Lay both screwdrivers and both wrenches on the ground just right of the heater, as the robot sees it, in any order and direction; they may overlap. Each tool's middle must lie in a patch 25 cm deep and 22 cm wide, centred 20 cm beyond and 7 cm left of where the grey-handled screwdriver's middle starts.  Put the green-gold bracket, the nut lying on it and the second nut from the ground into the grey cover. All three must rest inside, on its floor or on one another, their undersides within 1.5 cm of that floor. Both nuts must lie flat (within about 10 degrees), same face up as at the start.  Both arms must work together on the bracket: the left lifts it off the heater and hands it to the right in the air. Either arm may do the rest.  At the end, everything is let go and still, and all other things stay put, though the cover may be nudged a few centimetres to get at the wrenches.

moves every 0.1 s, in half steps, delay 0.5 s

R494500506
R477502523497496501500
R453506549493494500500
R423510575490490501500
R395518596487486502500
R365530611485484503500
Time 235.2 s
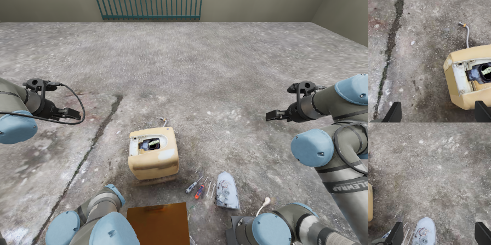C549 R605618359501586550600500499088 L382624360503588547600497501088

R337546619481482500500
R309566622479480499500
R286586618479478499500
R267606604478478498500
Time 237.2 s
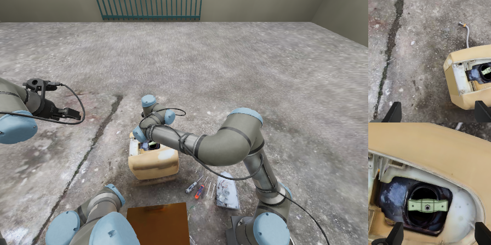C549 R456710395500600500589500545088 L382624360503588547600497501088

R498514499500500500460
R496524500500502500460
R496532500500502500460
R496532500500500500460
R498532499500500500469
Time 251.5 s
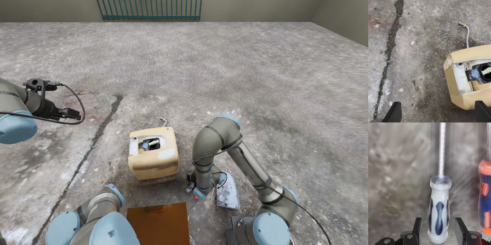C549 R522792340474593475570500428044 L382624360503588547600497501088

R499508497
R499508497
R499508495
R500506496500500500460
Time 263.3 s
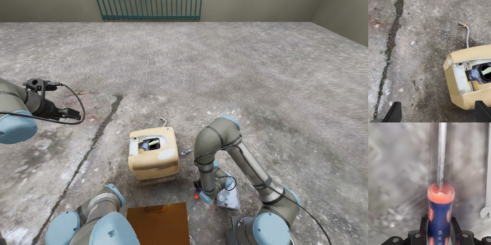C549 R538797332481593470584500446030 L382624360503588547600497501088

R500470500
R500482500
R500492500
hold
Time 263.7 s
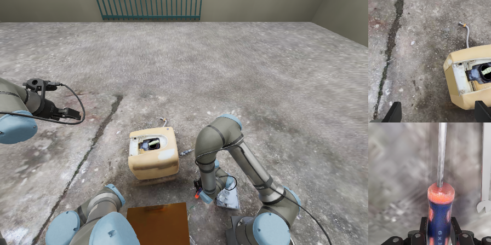C549 R538793332481593470584500446030 L382624360503588547600497501088

hold
R493502512500502500490
R474510548500512500490
R447516601501526498490
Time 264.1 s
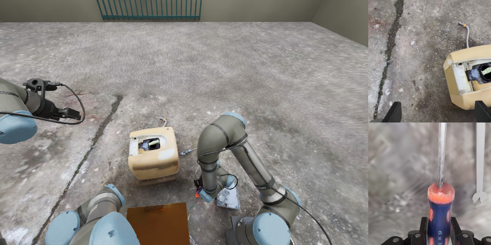C549 R538790332481593470584500446030 L382624360503588547600497501088

R426518649501538498490
R417510683500546500490
R420496702500548500490
R431480703500548500490
R446470686500542500490
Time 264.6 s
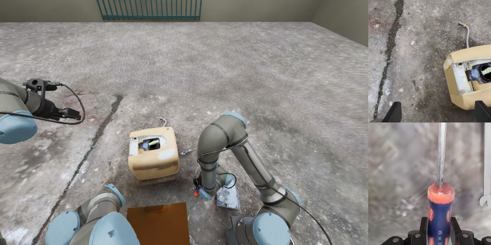C549 R534791340479594472580500440030 L382624360503588547600497501088

R464470651499536502490
R480478597499522502490
R493490543499510502490
R499498509
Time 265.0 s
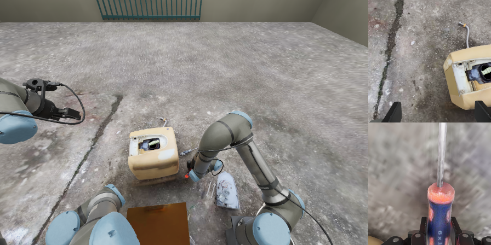C549 R519791375472594479560500420030 L382624360503588547600497501088

hold
hold
hold
R503514499
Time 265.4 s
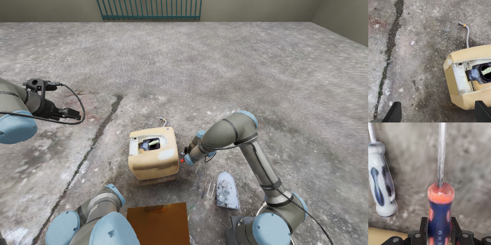C549 R513786396468593484546500411030 L382624360503588547600497501088

R502524501
R502532501
R499530502
R499532502
R499532502
R499526502
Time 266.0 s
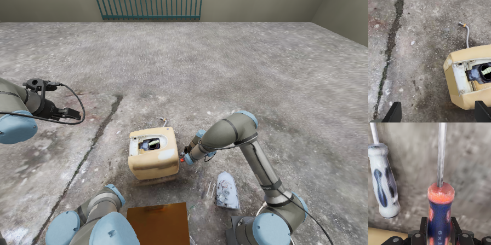C549 R514788396468593484545500411030 L382624360503588547600497501088

R499518502
R499508502500500500514
R499502502500500500512
R499500502500500500512
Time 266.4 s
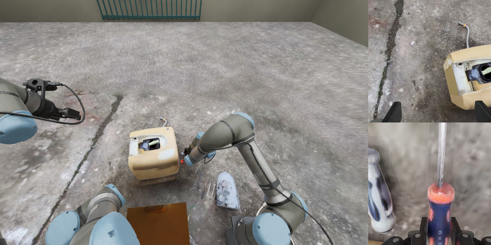C549 R514794396468593484545500411030 L382624360503588547600497501088

R499500502500500500507
R499488502
R500476500
R499474502
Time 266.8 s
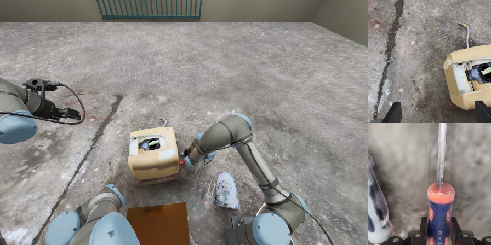C549 R514796396468593484545500411035 L382624360503588547600497501088

R499472502
R502470501
R502472501
R508474502
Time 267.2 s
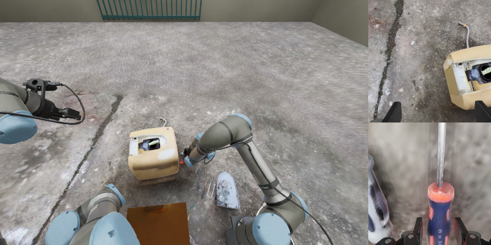C549 R514795396468593484545500411043 L382624360503588547600497501088

R512474503
R512476503
R512478503
R516478505
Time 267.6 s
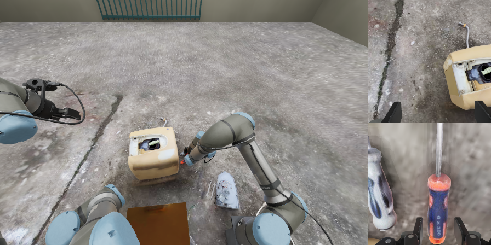C549 R514790396468593484545500411043 L382624360503588547600497501088

R514478504
R514478504
R515476502
R514478504
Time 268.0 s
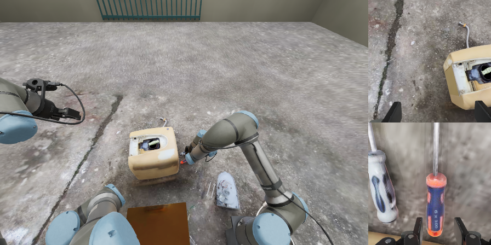C549 R516787396468593484545500411043 L382624360503588547600497501088

R508488502
R502494501
R502496501
R499496502
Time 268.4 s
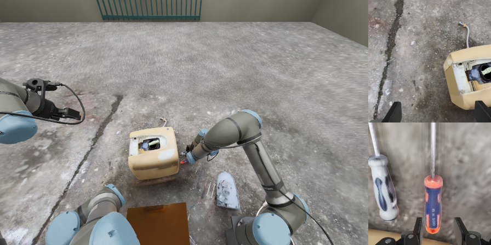C549 R519783396468593484545500411043 L382624360503588547600497501088

hold
hold
hold
hold
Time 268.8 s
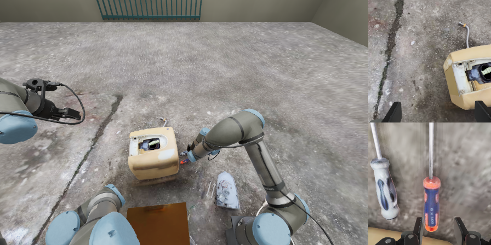C549 R520781396468593484545500411042 L382624360503588547600497501088

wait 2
R504506489501498498500
R512522456506488494500
R527542411511476490500
R544554370515464486500
R564554345519456483500
R585544329520448482500
R601524330518446481500
R611500340518446481500
R611480363518450481500
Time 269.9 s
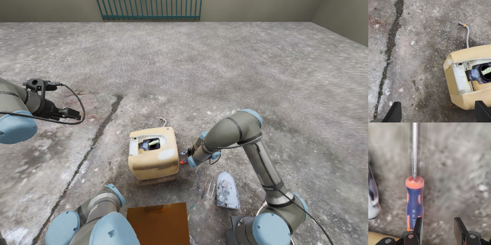C549 R524787383475596486556503417043 L382624360503588547600497501088

R599468391516454484500
R581466422513464487500
R552474452508478491500
R525488478503490495500
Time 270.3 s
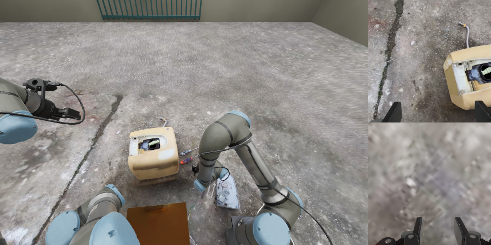C549 R541792353490599492581504441042 L382624360503588547600497501088

R509498493
R503502499
hold
hold
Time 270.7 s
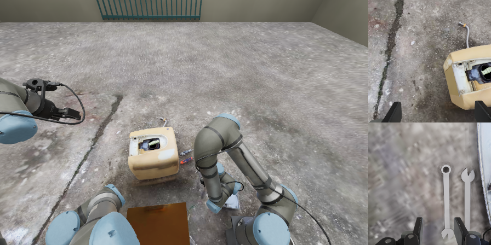C549 R556786337499600500593501462043 L382624360503588547600497501088

hold
hold
R503512502500500500485
R505522508500500500485
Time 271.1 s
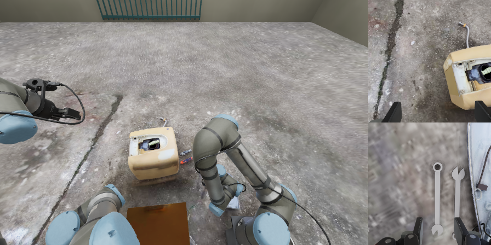C549 R557786337500600500593500463043 L382624360503588547600497501088

R505530512500500500485
R505528512
R505528512
R505528512
R504530509
R503532506
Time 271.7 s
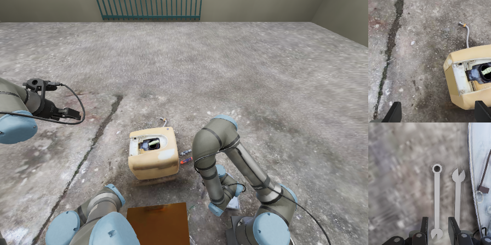C549 R557789338500600500593500463027 L382624360503588547600497501088

R501520503
R501512503
R499506502
R499508502
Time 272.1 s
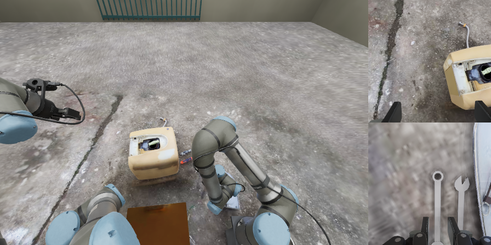C549 R558794340500600500593500463027 L382624360503588547600497501088

R498508499
R500506500
hold
R499500502500500500473
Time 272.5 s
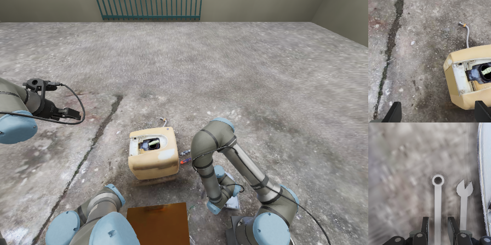C549 R558797340500600500593500463027 L382624360503588547600497501088

R498500499500500500473
R498500499500500500474
R497500501500500500482
R500490500500500500482
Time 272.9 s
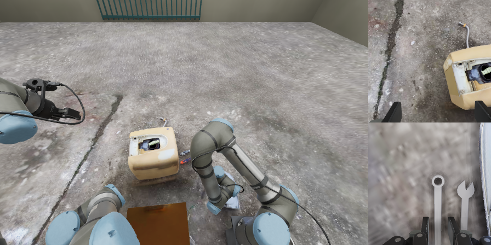C549 R558798340500600500593500463027 L382624360503588547600497501088

R500478500500500500482
R500468500
R500468500
R500468500
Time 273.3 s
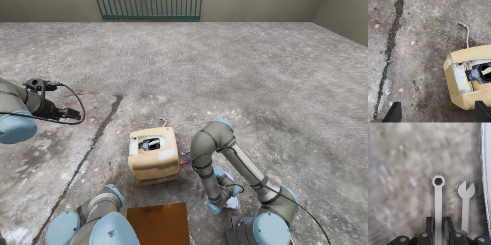C549 R558798340500600500593500463018 L382624360503588547600497501088

R500468500
R500468500
R500468500
R500478500
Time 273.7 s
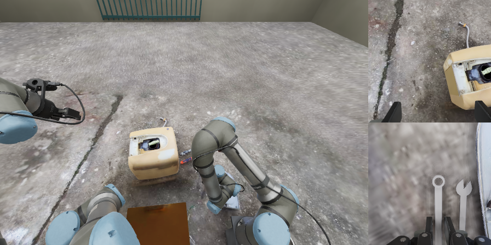C549 R558794340500600500593500463018 L382624360503588547600497501088

R501490498
hold
hold
hold
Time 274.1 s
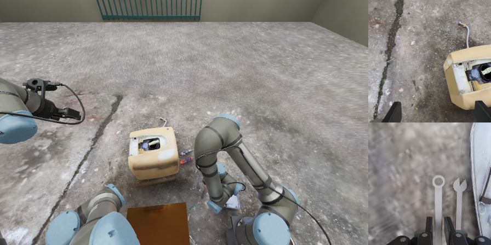C549 R558788340500600500593500463018 L382624360503588547600497501088

hold
R492504509500504500490
R472518535500518500490
R443532573500534500490
R414536610500550500490
R397530634500560500490
R388516650500566500490
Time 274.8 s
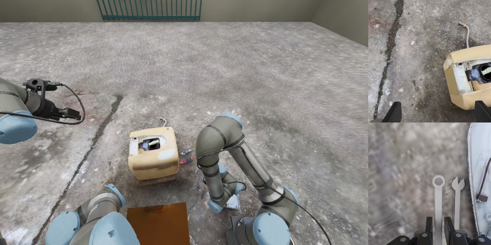C549 R558787340500600500593500463018 L382624360503588547600497501088

R392500652502566501490
R403486640502558501490
R426480614502548501490
R454482575500530500490
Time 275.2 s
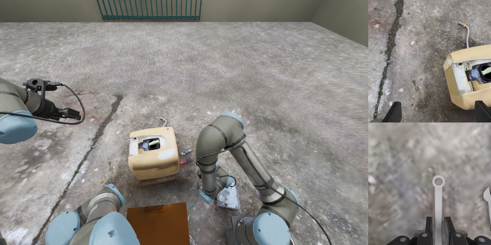C549 R545793357501600500579499439018 L382624360503588547600497501088

R480488534500514500490
R494494510
R498496503
R498496503
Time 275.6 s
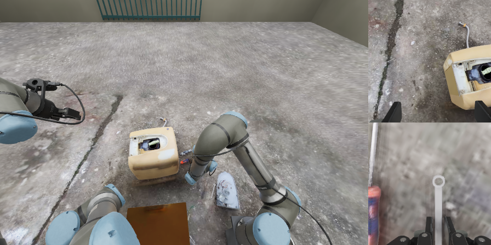C549 R527793382500600500551500414018 L382624360503588547600497501088

R498496503
R498498503
hold
hold
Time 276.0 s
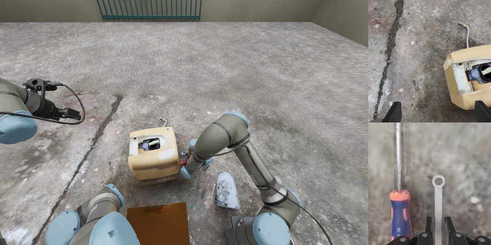C549 R524791386500600500545500411018 L382624360503588547600497501088

hold
hold
R500510500
R500520500
R501528498
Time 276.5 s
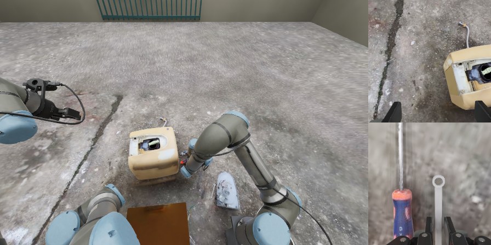C549 R524791387500600500545500411018 L382624360503588547600497501088

R501530498
R501520498
R500516500
R501512498
R501512498500500500514
R501506498500500500512
R501502498500500500512
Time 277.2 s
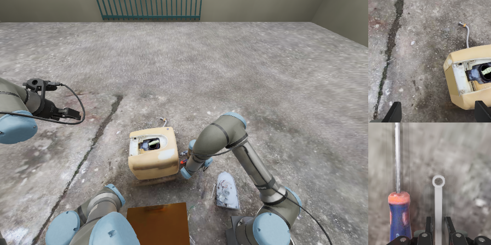C549 R524796387500600500545500411018 L382624360503588547600497501088

R501502498500500500506
R501490498500500500513
R501478498500500500514
R501476498500500500513
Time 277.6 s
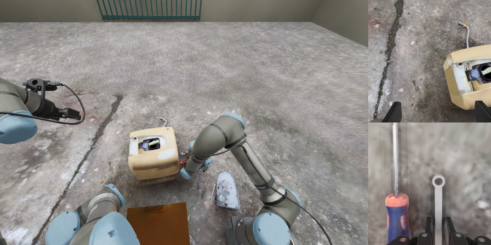C549 R524797387500600500545500411028 L382624360503588547600497501088

R500474500500500500505
R500474500
R500476500
R500476500
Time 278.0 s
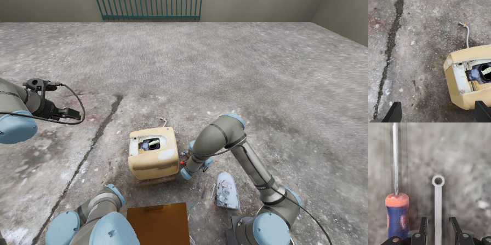C549 R524796387500600500545500411039 L382624360503588547600497501088

R500472500
R500474500
R500486500
hold
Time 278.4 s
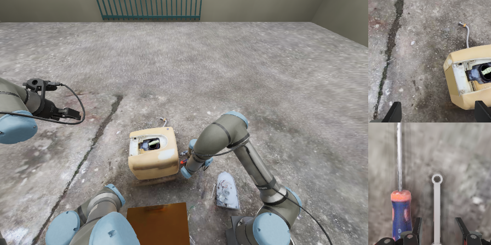C549 R524791387500600500545500411044 L382624360503588547600497501088

hold
hold
R506502490500496500500
R523510465500488500500
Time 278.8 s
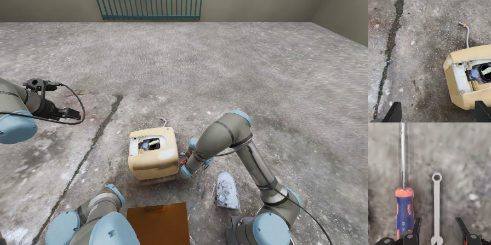C549 R524787387500600500545500411044 L382624360503588547600497501088

R544518429500474500500
R568520394500462500500
R587516365500452500500
R602504351500448500500
R607488347498444499500
R607470354498444499500
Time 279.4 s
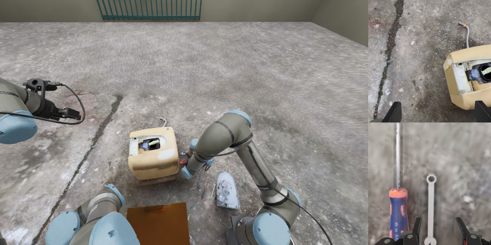C549 R529789379500600500554500416044 L382624360503588547600497501088

R599456368500448500500
R587452389500456500500
R566456416500464500500
R542470448498476499500
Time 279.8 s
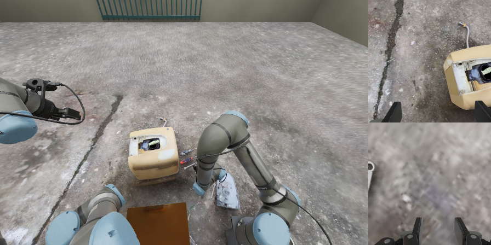C549 R545789356500600500576500435044 L382624360503588547600497501088

R518486478500490500500
R504496493
hold
hold
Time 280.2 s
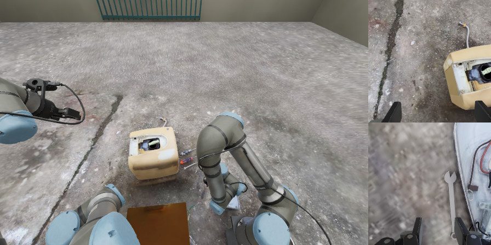C549 R562781335500600500591500460044 L382624360503588547600497501088

hold
hold
R497512505500500500488
R493520512500500500488
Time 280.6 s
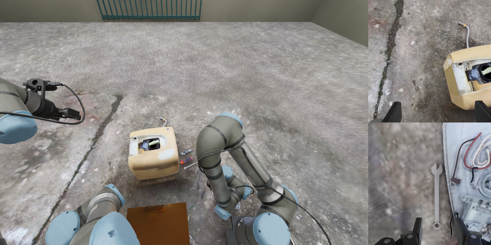C549 R564779332500600501593500463044 L382624360503588547600497501088

R493520512500500500488
R495520513
R494522515
R495520513
R496520511
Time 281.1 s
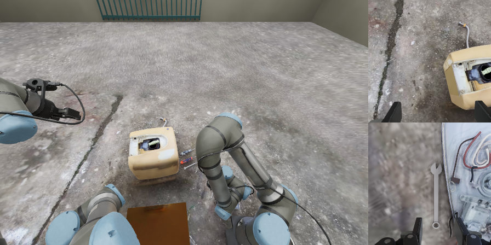C549 R563781332500600500593500464032 L382624360503588547600497501088

R495524513
R493520512
R496522507
R497526505
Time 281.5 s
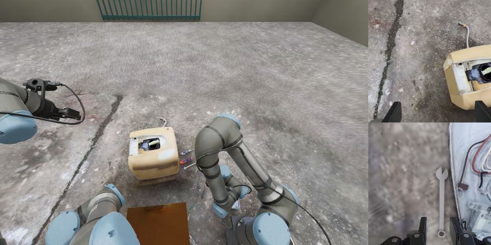C549 R562784335500600500593500464032 L382624360503588547600497501088

R497524505
R498524503
R499526502
R499524502
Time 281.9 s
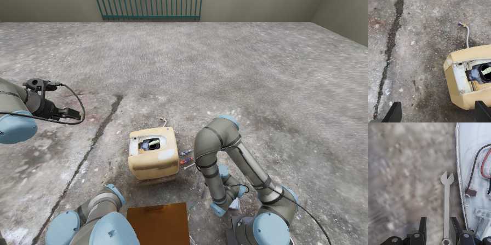C549 R561789336500600500593500464032 L382624360503588547600497501088

R504518500
R508514498
R514510496
R514504496
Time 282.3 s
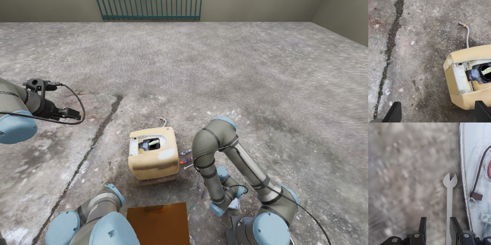C549 R561793337500600500593500464032 L382624360503588547600497501088

R516500496
R517502494
R513504494
R508506495
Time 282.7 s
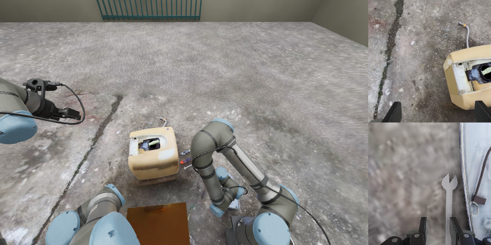C549 R563796336500600500593500464032 L382624360503588547600497501088

R504508498
R503508499
R500510500
R499508502
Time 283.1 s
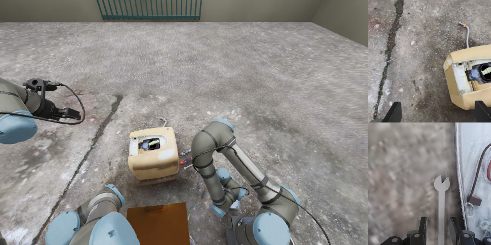C549 R565796336500600500593500464032 L382624360503588547600497501088

R499506502
hold
R499502502500500500468
R499502502500500500468
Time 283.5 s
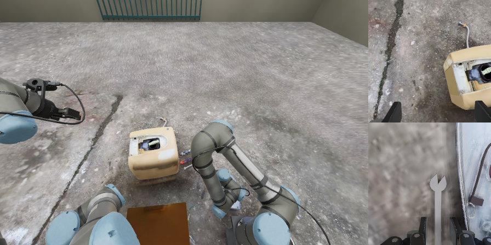C549 R566797335500600500593500464032 L382624360503588547600497501088

R499502502500500500469
R500500500500500500482
R500488500500500500482
R500476500500500500482
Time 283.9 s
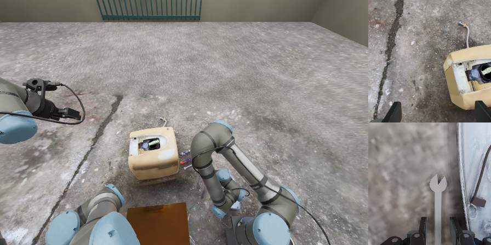C549 R566798335500600500593500464031 L382624360503588547600497501088

R500466500
R500466500
R500466500
R500466500
R499466502
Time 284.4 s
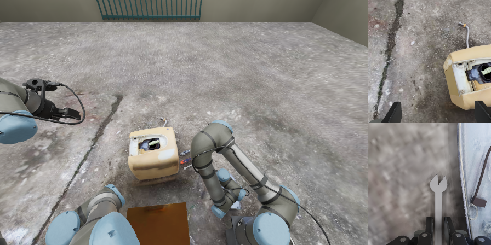C549 R565796335500600500593500464018 L382624360503588547600497501088

R500466500
R500466500
R500466500
R500478500
